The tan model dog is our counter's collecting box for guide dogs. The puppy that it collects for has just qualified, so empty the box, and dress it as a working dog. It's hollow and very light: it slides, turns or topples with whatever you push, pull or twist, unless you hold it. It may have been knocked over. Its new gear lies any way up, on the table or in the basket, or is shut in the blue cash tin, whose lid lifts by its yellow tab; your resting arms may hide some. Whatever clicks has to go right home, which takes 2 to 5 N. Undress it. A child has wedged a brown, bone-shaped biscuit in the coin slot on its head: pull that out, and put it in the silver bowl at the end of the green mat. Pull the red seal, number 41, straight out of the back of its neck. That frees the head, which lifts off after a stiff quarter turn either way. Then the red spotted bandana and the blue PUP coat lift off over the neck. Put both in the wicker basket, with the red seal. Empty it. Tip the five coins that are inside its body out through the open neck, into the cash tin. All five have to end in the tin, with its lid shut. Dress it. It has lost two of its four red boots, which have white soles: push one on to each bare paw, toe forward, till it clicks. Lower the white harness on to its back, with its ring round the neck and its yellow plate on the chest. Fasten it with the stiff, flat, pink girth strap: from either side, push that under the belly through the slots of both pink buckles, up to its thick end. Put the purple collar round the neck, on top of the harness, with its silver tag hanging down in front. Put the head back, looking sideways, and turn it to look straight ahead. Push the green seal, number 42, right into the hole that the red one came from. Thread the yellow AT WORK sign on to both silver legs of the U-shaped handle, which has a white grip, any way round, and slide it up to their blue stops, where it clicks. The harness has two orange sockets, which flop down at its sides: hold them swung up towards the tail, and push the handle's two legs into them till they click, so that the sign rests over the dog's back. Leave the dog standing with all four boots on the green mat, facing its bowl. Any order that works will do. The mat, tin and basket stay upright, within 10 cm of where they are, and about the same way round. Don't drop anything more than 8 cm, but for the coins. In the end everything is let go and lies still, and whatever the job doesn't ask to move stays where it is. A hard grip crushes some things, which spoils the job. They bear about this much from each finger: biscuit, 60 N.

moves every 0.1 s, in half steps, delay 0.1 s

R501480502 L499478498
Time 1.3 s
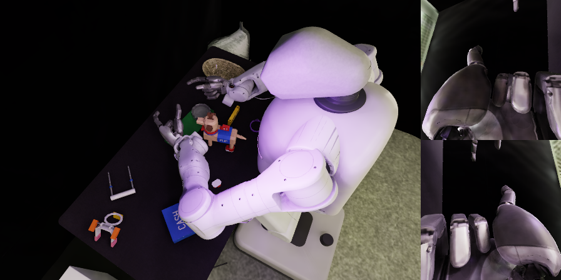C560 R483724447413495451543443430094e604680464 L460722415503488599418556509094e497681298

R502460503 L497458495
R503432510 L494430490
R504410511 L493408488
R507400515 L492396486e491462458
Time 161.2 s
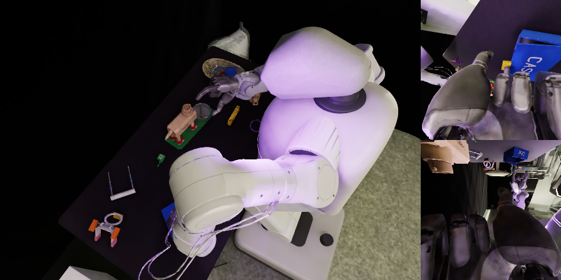C560 R497710413432542440566570473080e613685462 L490738312535592517410528533044e499610289

L510534505
L507526503
L505524501
L503514501
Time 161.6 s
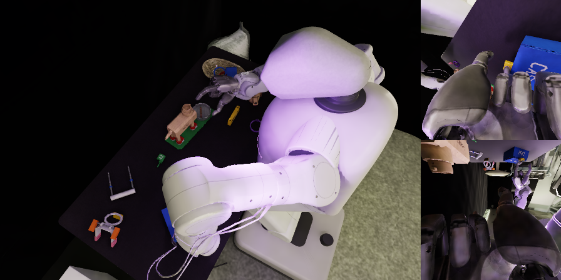C560 R497710413432542440566570473080e613685462 L491745313535592518410528533043e495617289

L500500500
L500500500
L499494498
L499492498
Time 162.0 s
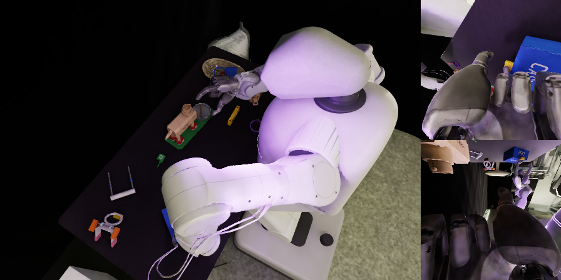C560 R497710413432542440566570473080e613685462 L491744313535592517410528532043e495617289

Le502498499
hold
hold
L490482495
L478466490
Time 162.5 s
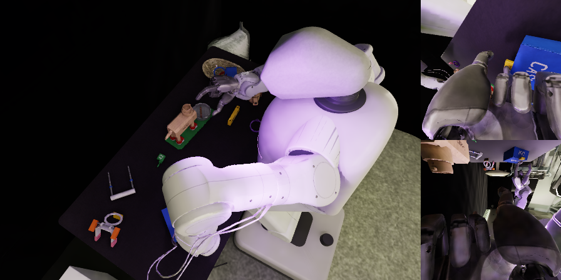C560 R497710413432542440566570473080e613685462 L491742312535592517410528532043e497614289

L459444482
L444428473
L426426463
L414430458
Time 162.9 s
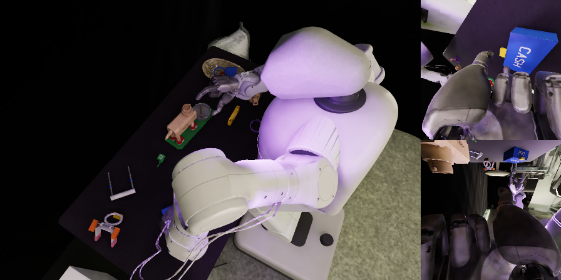C560 R497710413432542440566570473080e613685462 L479728306535592517410528533043e503605288

L412432457
L412434457
L418454460
L427472464
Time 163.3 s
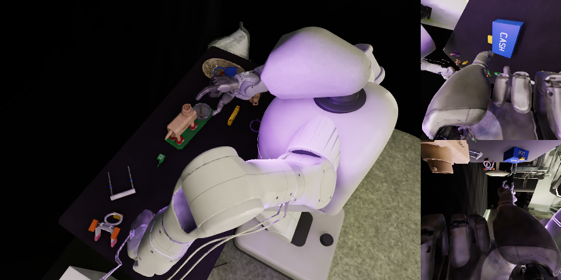C560 R497710413432542440566570473080e613685462 L459715297535592517410528532043e506603284

L451498476
L468518486
L490530495
L504536502
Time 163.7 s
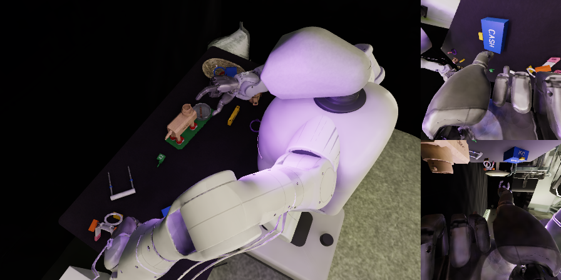C560 R497710413432542440566570473080e613685462 L452717293535592517410528532043e505608278

L504522502
L500506500
hold
hold
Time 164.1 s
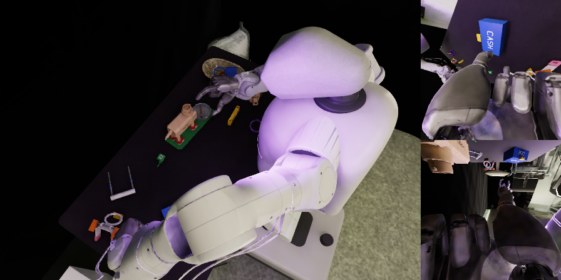C560 R497710413432542440566570473080e613685462 L452720294535592517410528532043e503611278

hold
L484508508496500505500
L468516512492500510500
L465518512493500509500
L468516512493500509500
L471514510495500508509
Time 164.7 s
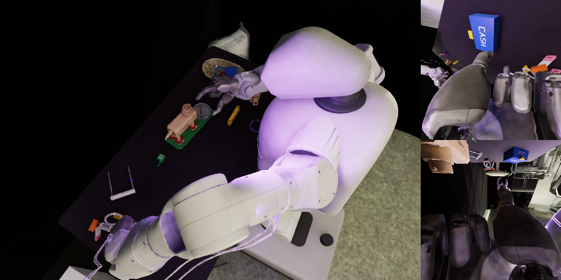C560 R497710413432542440566570473080e613685462 L445724296529595512408524531043e501613279

L475512508495502508509e494516494
L477514509495500508508e497516490
L476512510496500505506
L476512510496500505508
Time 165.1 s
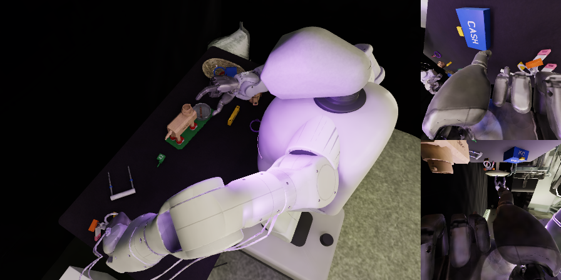C560 R497710413432542440566570473080e613685462 L440726298524597509407520531053e499616280

L475514508495500508506
L475512508495500508509
L477512509496500505507e495516496
L476512510494502506506e494518494
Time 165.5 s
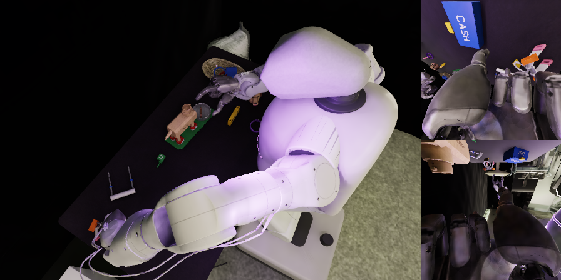C560 R497710413432542440566570473080e613685462 L434729301519598506406516530064e497619282

L475514508495500508500
L477512509497500507510
L479510508496500505509
L474512511494500506506
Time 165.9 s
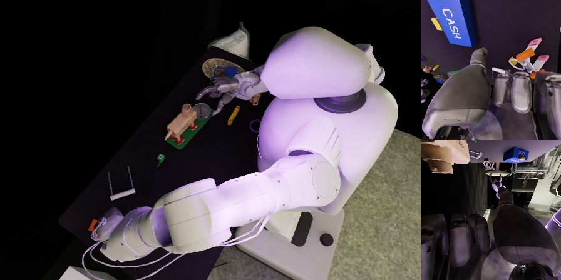C560 R497710413432542440566570473080e613685462 L429732302514599502405513530074e495623283

L470514513495500508500
L476512510495500508510
L481510507496500505510
L476514510495502508506
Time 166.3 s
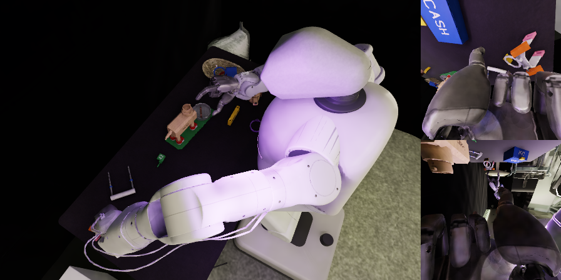C560 R497710413432542440566570473080e613685462 L424734304510600498405510530085e492626287

L468518512493502509500
L456522517492500510500
L450526521491500512500
L459522517493502511500
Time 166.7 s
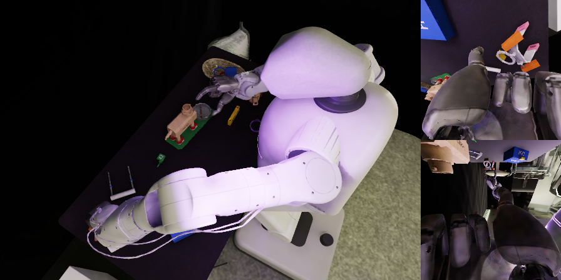C560 R497710413432542440566570473080e613685462 L414739308501600492405503530086e490632292

L469518514493500509500
L484510508496500505500
L498502504
hold
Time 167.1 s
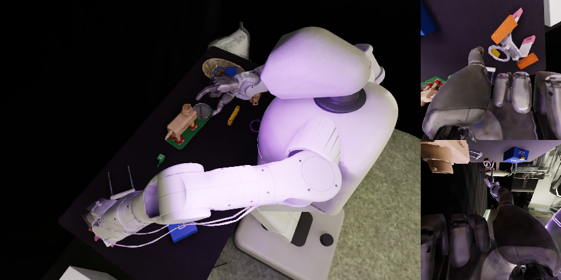C560 R497710413432542440566570473080e613685462 L410741309497599490405501530086e488637296

hold
L499520498
L498540497
L501544497
L499538498
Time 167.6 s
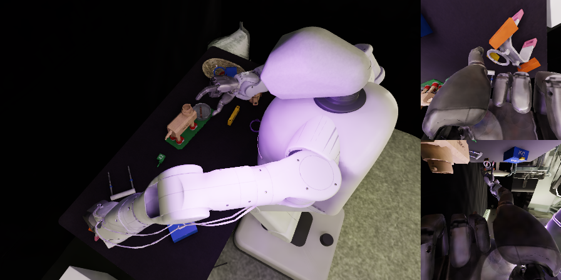C560 R497710413432542440566570473080e613685462 L410747309497599489405500530086e487641297

L500520500
L500504500
L498500501500500500460
L501500502500500500460
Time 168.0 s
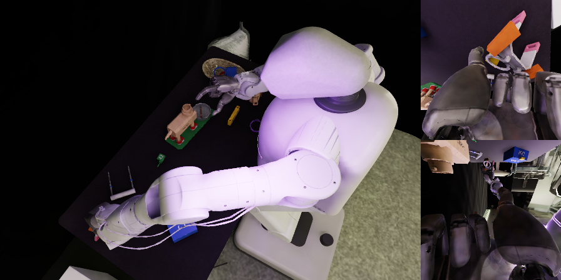C560 R497710413432542440566570473080e613685462 L410750308497599489405500530063e487644298

L501500502500500500485
L500500500500500500487
L500500500500500500487
L500500500500500500487
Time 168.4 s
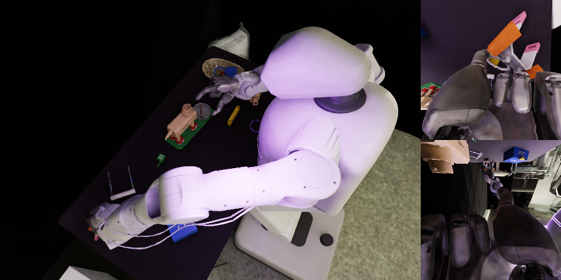C560 R497710413432542440566570473080e613685462 L410750309497599489405500530060e487642298

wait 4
R501500502 L500478500
R502500503 L501458502
R504500507 L508450514503502501490
R502500508 L516452527504502500490
R502500508 L529448553508504498490
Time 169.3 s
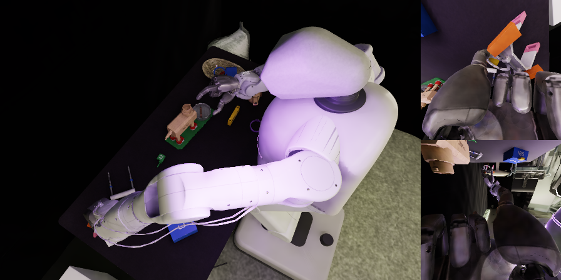C560 R497710414432542440566569473080e614685462 L412740312497600491405500531060e488634297

R505500509 L541446573510506494490
R506500510e511508496 L547444586512506493490
R503498510e511508496 L552446590513508495490
R505500509 L554448594513508495490
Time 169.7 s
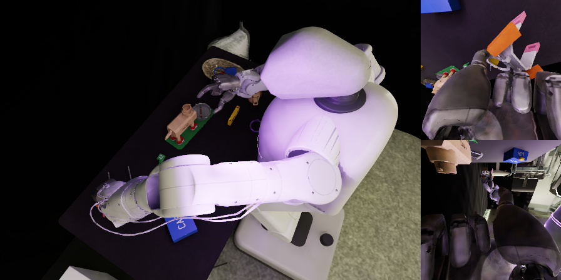C560 R498710416432541440566570473080e615685462 L423729330502600500407502536060e491622297

R507500512 L555452595515508493490
R505500513 L556454597515508493490
R505500513 L556458597513506495490
R507500512 L557462599515508493490
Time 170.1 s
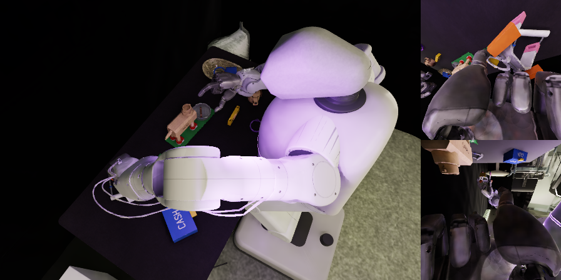C560 R499710419432542440566570473080e617684462 L435719351507599511409502542060e494614298

R506500510 L557466599514508492490
R504500511 L558472601514508492490
R504500511 L561476601515510493490
R505500509 L561480601515508493490
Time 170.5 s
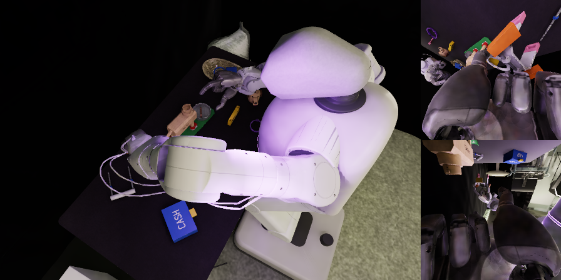C560 R501710421432542440566569473080e618684463 L448713373514597521412503548060e495611303

R505498509 L560484604515508493490
R503498510 L560490604515510493490
R504500507 L562494603514508492490
R504500507 L561500601514508492490
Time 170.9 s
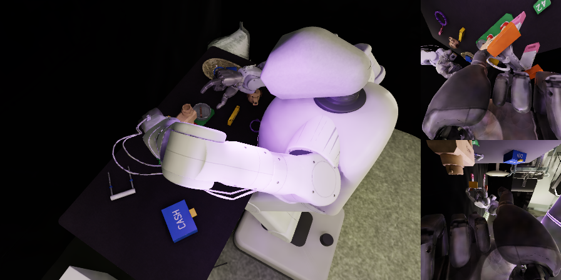C560 R501710422432542440566569473080e619683463 L462710396522593531416502554060e494613311

R504500507 L560504600515508493490
R502500508e507506496 L550506584513506495490
R502500508e507506496 L541508569509506495490
R505500504 L530510550507504496490
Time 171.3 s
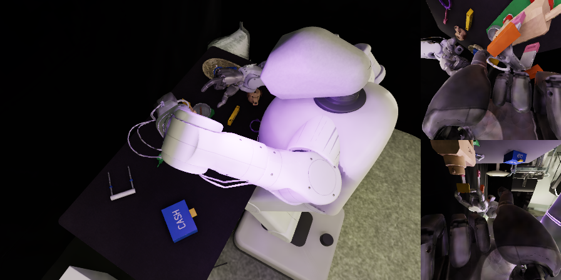C560 R502710424432542440566570473080e620683463 L473711415528588538419501558060e493618320

R503500505 L522508536505504497490
L510504517
L503500505
hold
